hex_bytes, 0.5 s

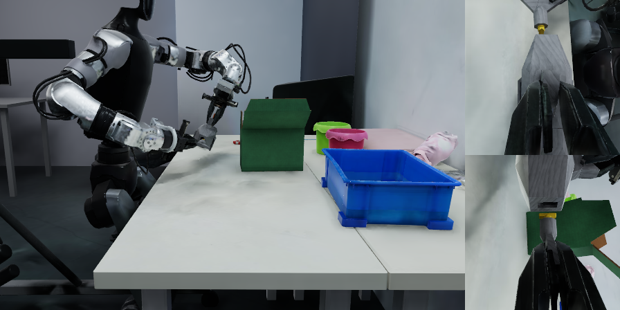R -100 186 1054, 59 21 78, 38 -93 -4, 5. L -60 143 1162, -36 77 -53, -92 -38 8, 12. Camera 272, 0 20 98, 100 0 0

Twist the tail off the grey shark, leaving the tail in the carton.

72A84870E80082E91EFFF7FE7FB7FD8087FE7FDFFF
